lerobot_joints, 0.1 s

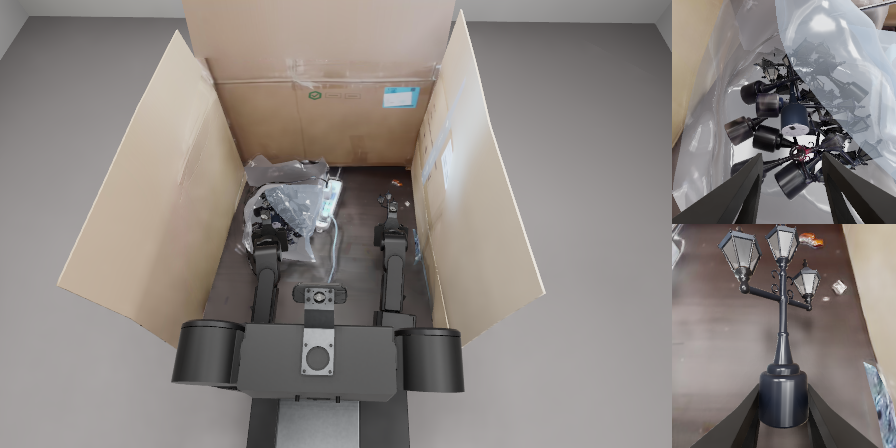R joints -11 -5 -3 -96 5 3 62, 488 -188 59, 69 -1 -72, -3 -100 -1, 32. L joints 4 3 -6 106 -6 12 -58, 455 182 97, 79 9 -61, 12 -99 1, 46. Camera -139 -39 1207, 49 2 -87, 2 -100 -1
{"right_j1.pos": -10.8, "right_j2.pos": -5.4, "right_j3.pos": -3.5, "right_j4.pos": -95.6, "right_j5.pos": 4.8, "right_j6.pos": 2.8, "right_j7.pos": 62.4, "right_grip.pos": 32, "left_j1.pos": 3.9, "left_j2.pos": 2.5, "left_j3.pos": -5.6, "left_j4.pos": 106.5, "left_j5.pos": -5.9, "left_j6.pos": 11.5, "left_j7.pos": -58.4, "left_grip.pos": 46}

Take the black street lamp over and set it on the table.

{"right_j1.pos": -11.2, "right_j2.pos": -4.8, "right_j3.pos": -2.5, "right_j4.pos": -93.5, "right_j5.pos": 4.9, "right_j6.pos": 0.5, "right_j7.pos": 62.8, "right_grip.pos": 0, "left_j1.pos": 4.4, "left_j2.pos": 0.5, "left_j3.pos": -8.0, "left_j4.pos": 105.4, "left_j5.pos": -5.1, "left_j6.pos": 13.8, "left_j7.pos": -58.8, "left_grip.pos": 46}
